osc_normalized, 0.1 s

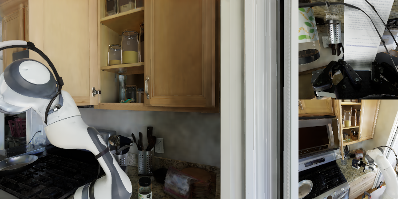R 634 -6 152, 87 49 1, -49 87 1, 64. Camera 42 -482 546, 89 45 -1, 45 -89 0

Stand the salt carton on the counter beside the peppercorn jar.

[0.000, 0.000, 0.000, 0.000, 0.000, 0.000, 0.45]
